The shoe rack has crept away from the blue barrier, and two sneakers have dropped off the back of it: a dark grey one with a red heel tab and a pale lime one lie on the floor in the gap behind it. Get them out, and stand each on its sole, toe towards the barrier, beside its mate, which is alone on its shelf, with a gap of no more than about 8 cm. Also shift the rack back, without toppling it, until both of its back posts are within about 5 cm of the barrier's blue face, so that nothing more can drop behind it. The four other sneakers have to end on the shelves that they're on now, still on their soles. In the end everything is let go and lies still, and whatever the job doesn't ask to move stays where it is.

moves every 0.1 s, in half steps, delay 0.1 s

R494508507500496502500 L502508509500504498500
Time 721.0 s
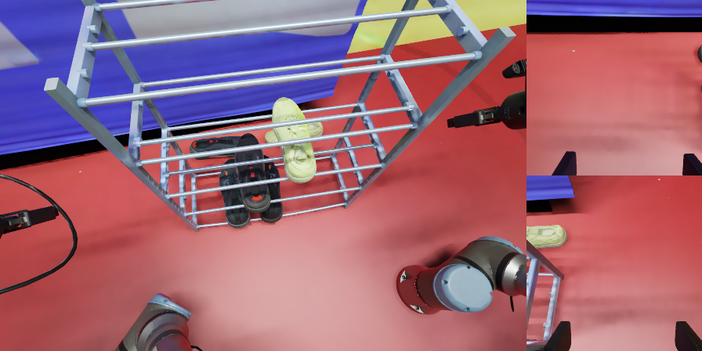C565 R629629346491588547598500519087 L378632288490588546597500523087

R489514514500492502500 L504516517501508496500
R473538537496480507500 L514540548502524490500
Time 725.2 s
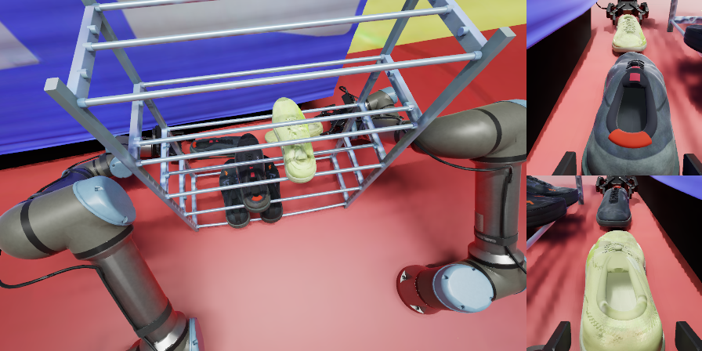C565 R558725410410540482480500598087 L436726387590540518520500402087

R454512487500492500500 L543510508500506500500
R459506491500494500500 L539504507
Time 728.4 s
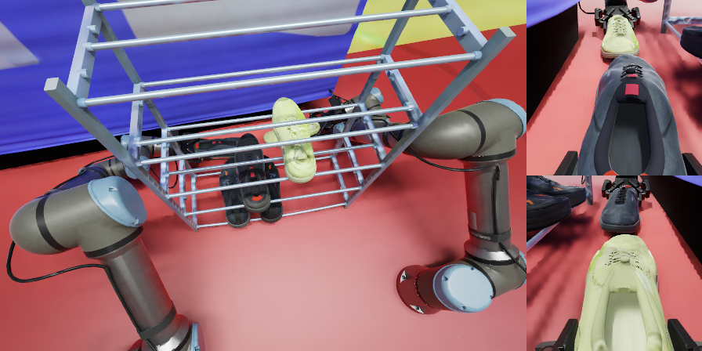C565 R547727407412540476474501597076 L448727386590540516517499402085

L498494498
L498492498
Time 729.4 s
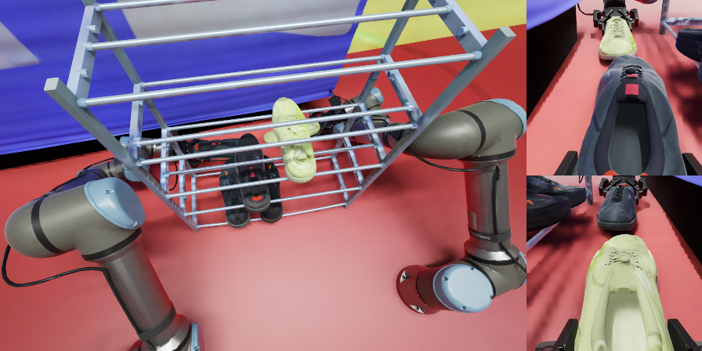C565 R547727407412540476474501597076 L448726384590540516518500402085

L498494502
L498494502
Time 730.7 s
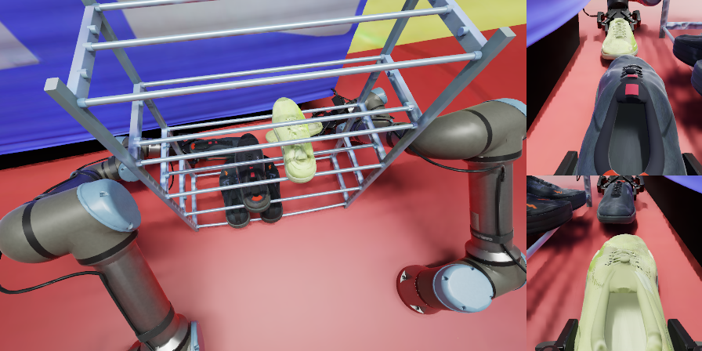C565 R550724406411540478477501597076 L444722382590540518519500402085

R565456513502516500490 L440472476500494500490
R569454514500518500490 L440472474
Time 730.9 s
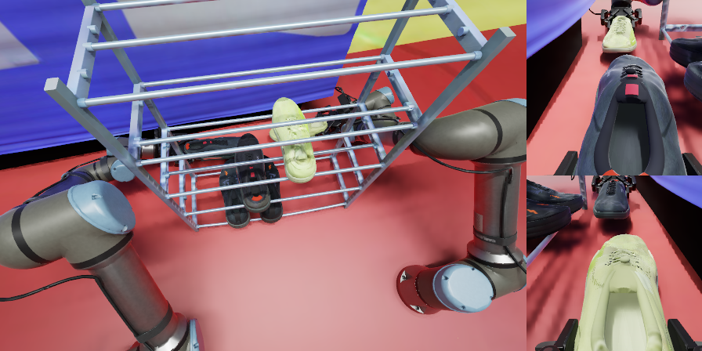C565 R555721407410540482481501598076 L439719381590540519521500402085

R555462510500514500490 L453478479500496500490
R539472509500510500490 L468486487
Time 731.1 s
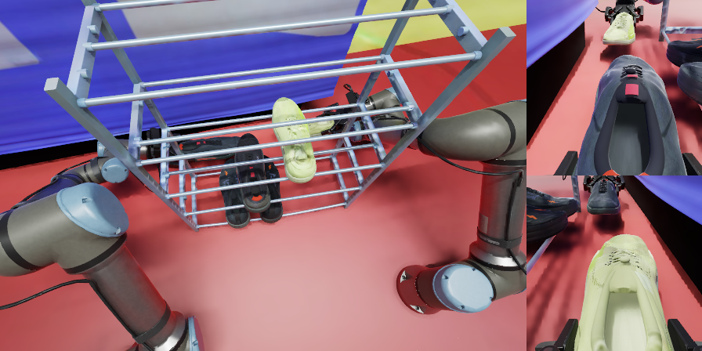C565 R561717408409540487486501599076 L434716378589540521522500403085

R518486504 L487496493
R509492504 L495498497
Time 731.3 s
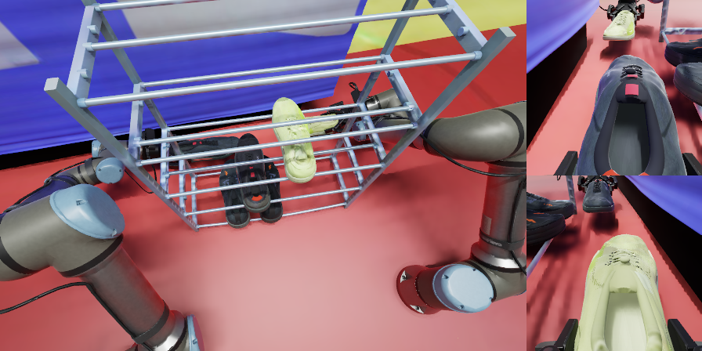C565 R564715408409540489489501599076 L432715377589539521523500403085

R502494502
R502494502
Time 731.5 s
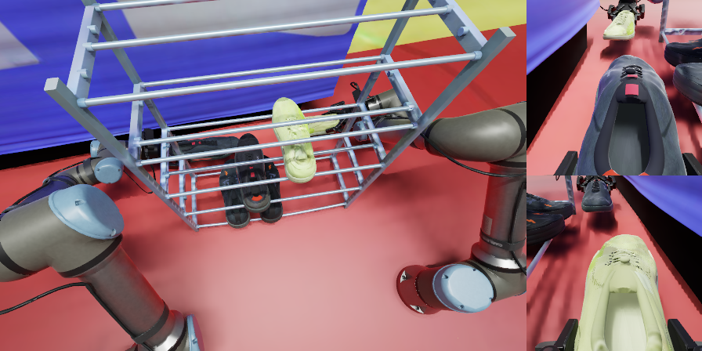C565 R565715408409540490489502599076 L431715377589539521523500403085

R502494502
R502496502
R500496502
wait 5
R504496499495502497490 L497498497492496500490
R509492498489506493490 L491494496485494501490
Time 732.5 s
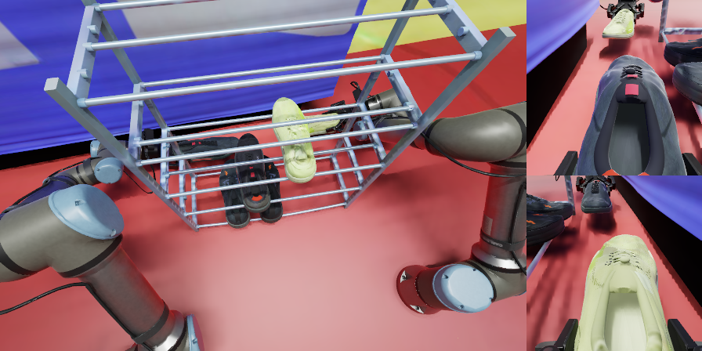C565 R565714409409541490490501599076 L431715377589540521523500403085

R523478491471514483490 L474484486467484501490
R536470486458522476490 L459474481451478501490
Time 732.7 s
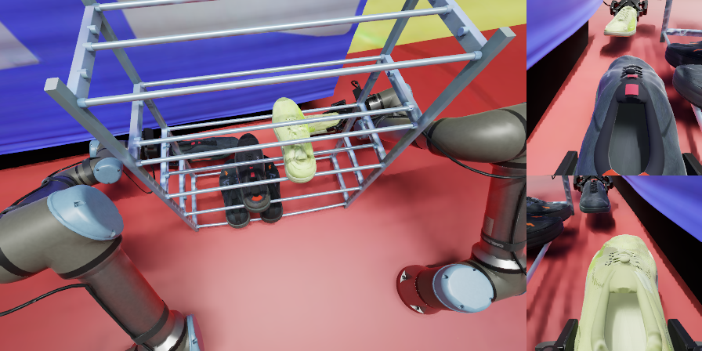C565 R566713409410543490492506600076 L430715376589541521526494404085

R553456473444532465490 L445464469434466503490
R561454467441536462490 L440462466427462504490
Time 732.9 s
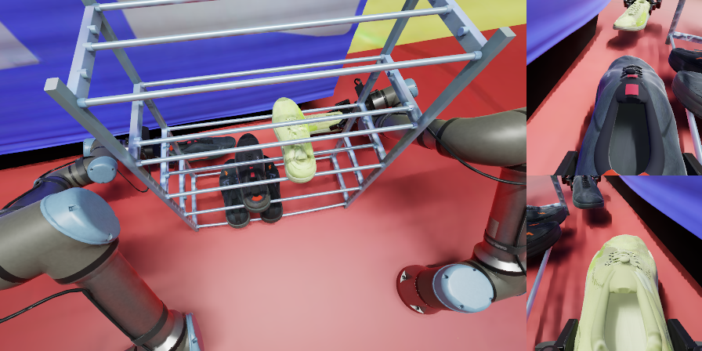C565 R568711408412547490498517599076 L428713375587544521531483407085

R571444459440540458490 L439456460427454506490
R573442459444542457490 L442456456429454506490
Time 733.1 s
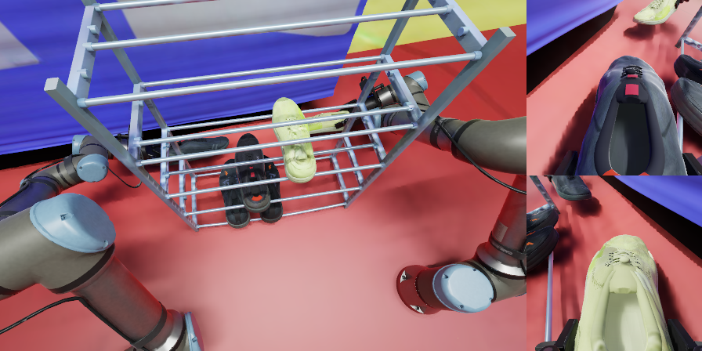C565 R573706405417556490512534593076 L422709372584550520542463417085

R579438452451544456490 L444450450432450509490
R581436449457546455490 L444450446434448510490
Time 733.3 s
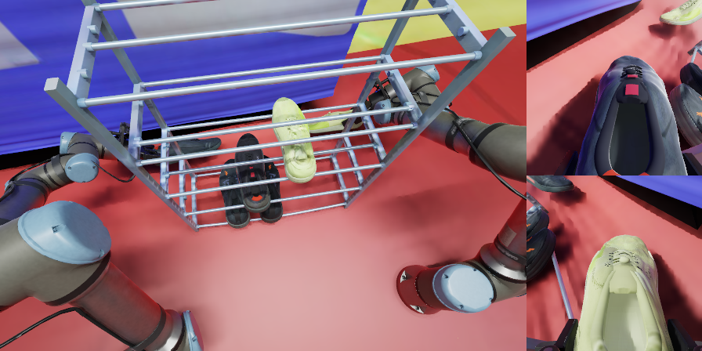C565 R582699400426567490534549580076 L416704367579558520557444440085

R586432439465544455490 L450446441438444513490
R587430434471542455490 L453444436442444513490
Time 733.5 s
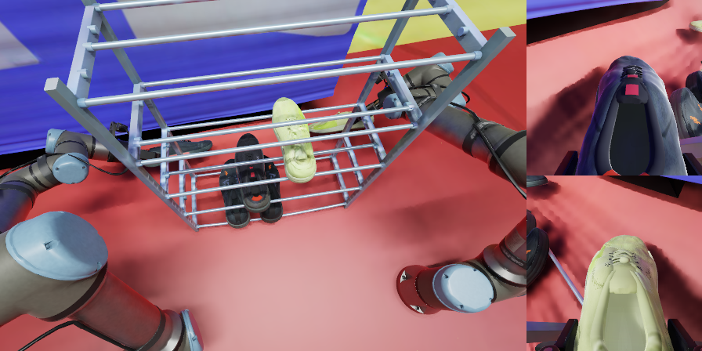C565 R589693395435575491552553567076 L411700362574565520567435463085

R584430419482538455490 L462442424447442517490
R582430410487536456490 L468442417451440518490
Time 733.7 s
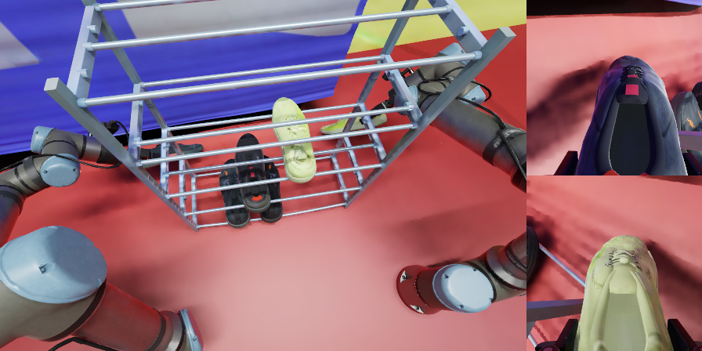C565 R597686389446583492567549555076 L407695356567572520574434488085

R575428396495530458490 L480446405457438519490
R568430390499524461490 L486450400461436520490
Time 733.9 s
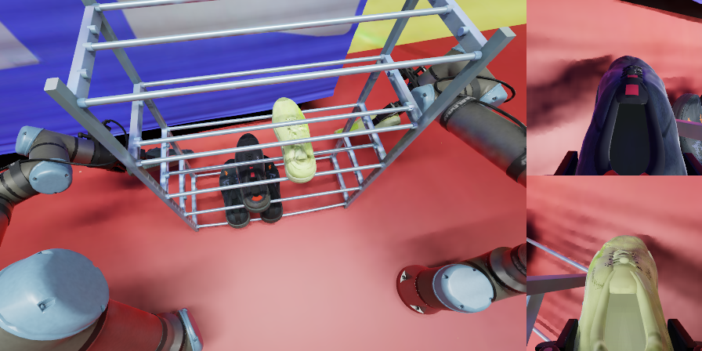C565 R603681383454589494577543548076 L405691350561577520578437506085

R556432377505516462490 L502458390467436519490
R551436374506512464490 L512462386471436520490
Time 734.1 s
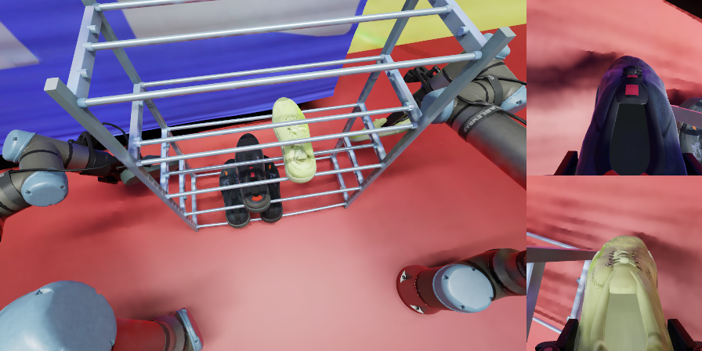C565 R611673371468595498587530540076 L404685338549585521577447535085

R543438366510506465490 L525470379477436519490
R536442367512502466490 L532474378479436520490
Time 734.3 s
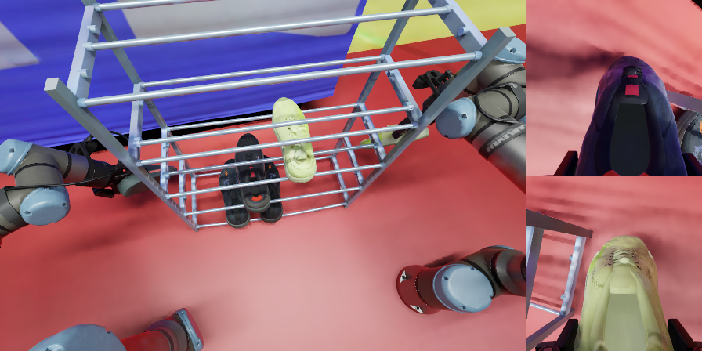C565 R615667359479598501591519537076 L405682327539589522570455555085

R525444362514496466490 L545480375485436519490
R519446363513492468490 L551484376488438518490
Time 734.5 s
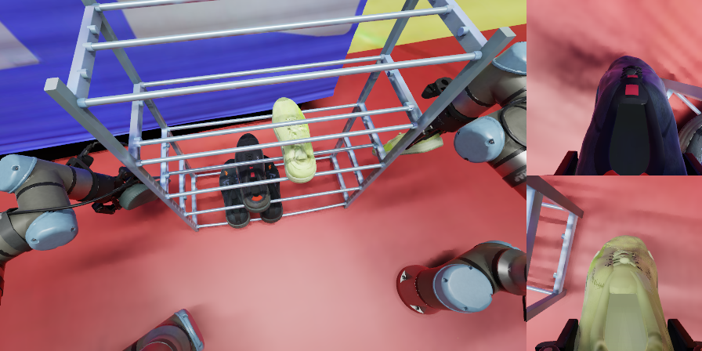C565 R618661347490599505592507538076 L408680316529593524560463571085

R512450365513486468490 L563490377494440517490
R507454370513482470490 L571494379496442516490
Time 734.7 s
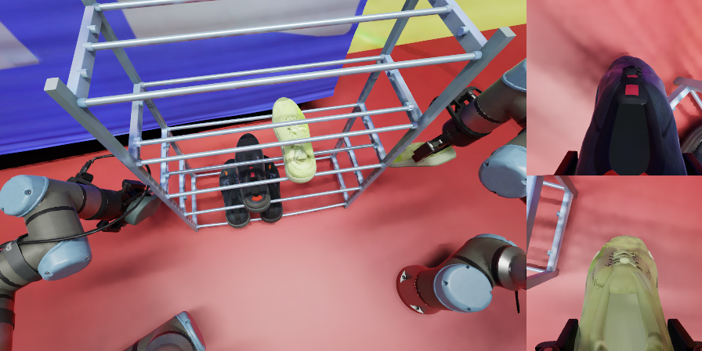C565 R620656334500600509591496541076 L413678304518595525547469583085

R499460385513478470490 L584498384505448513490
R493462394512474472490 L589498387508454512490
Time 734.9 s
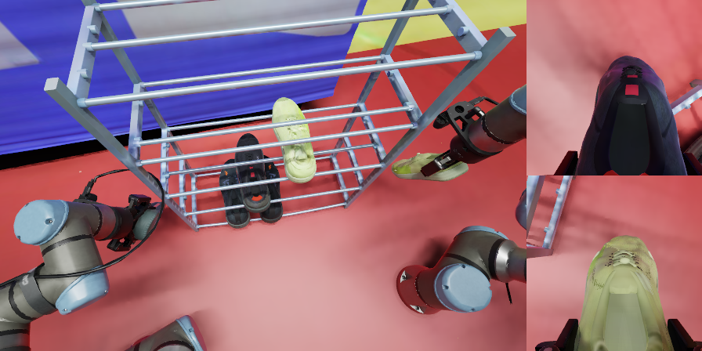C565 R620652325507599513589488544076 L418678296511596526536472589085

R485466411512470474490 L598500395514466509490
R479466419510468476490 L603500400516474510490
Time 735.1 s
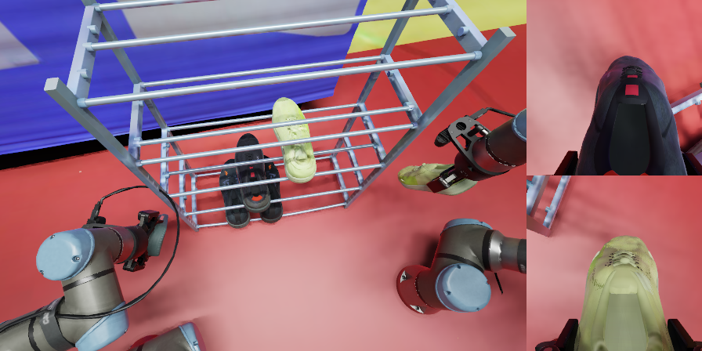C565 R619648313516597519582476552076 L429678283502595530520470593084

R469470429510466476490 L606500411523488505490
R464470432512466474490 L607498418524496503490
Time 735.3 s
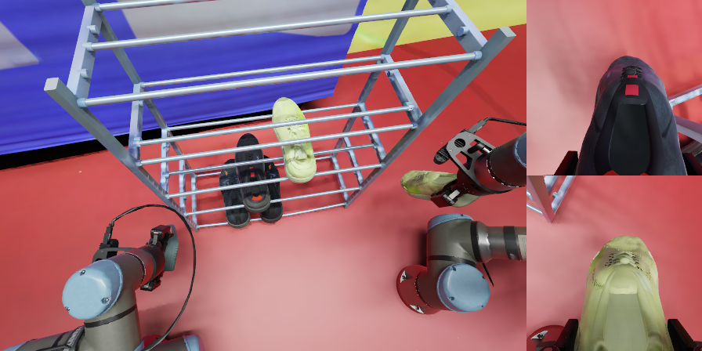C565 R617645306521595524574469559076 L438678273496593536515465593084

R457470435514464473490 L608496432529508498490
R455468435516464473490 L610494439530514496490
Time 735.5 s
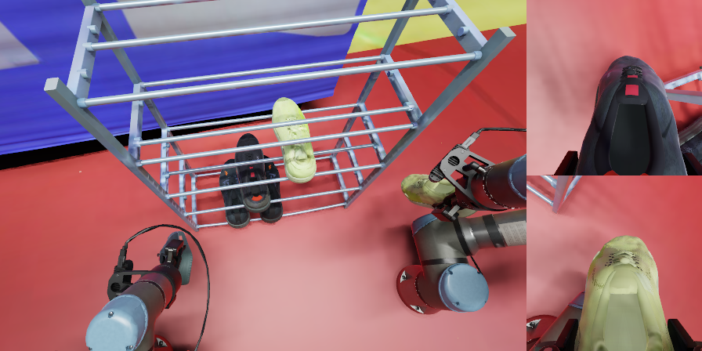C565 R614642299526592530564461566076 L448678266496590543515458589084

R448466429521464472490 L610490449534522493490
R445464424525464473490 L613488454537526492490
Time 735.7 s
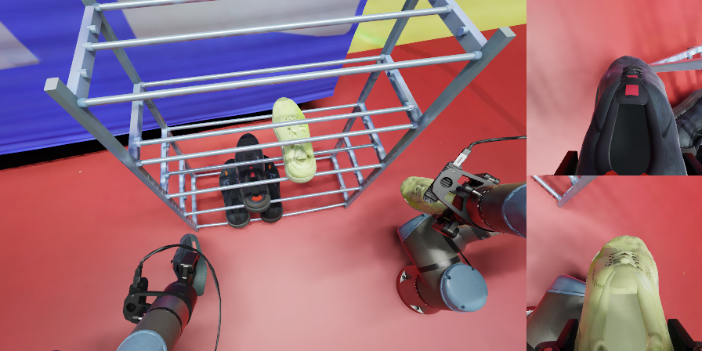C565 R610639293529588538553452570076 L458677261500585552519449584084

R442462419533464473490 L615486463540530488490
R443460417537462473490 L617484465540532487490
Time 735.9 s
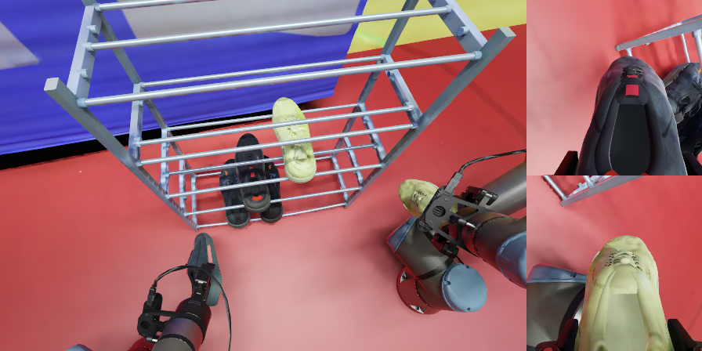C565 R606637288531583545543445571076 L466676258505580559523441578084

R439460418545464475490 L614480468540532485490
R437458418546466478490 L609478469540532485490
